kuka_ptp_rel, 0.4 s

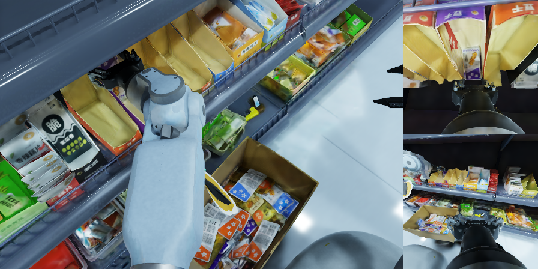R joints -113 77 72 135 19 -32 -37, 297 -340 612, 79 19 -59, 24 -97 0, 103. L joints 10 -65 33 -79 116 -10 42, 768 83 655, 95 -7 -29, 7 100 1, 67. Camera 228 291 1179, 38 -37 -85, -69 -72 0

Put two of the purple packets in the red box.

L: PTP_REL {A1 1.55, A2 -0.15, A3 1.08, A4 0.90, A5 3.87, A6 5.91, A7 -0.79}
L: GRIP(67.1)
